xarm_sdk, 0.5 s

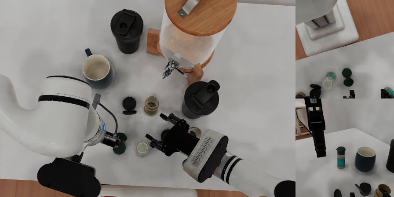R 255 -45 146, 48 67 -56, 82 -58 2, 56. L 226 92 207, 1 0 -100, 32 95 1, 54. Camera 154 3 865, 24 -3 -97, -1 -100 3
right.set_servo_cartesian([254.7, -45.2, 145.7, 178.4, -55.6, 56.0])
right.set_gripper_position(800)
left.set_servo_cartesian([226.4, 91.5, 207.1, 179.6, 0.7, 161.2])
left.set_gripper_position(778)

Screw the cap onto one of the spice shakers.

right.set_servo_cartesian([188.6, -174.4, 106.2, 178.8, -54.7, 45.1])
right.set_gripper_position(811)
left.set_servo_cartesian([239.9, -28.6, 142.1, 179.9, 11.0, 149.2])
left.set_gripper_position(771)
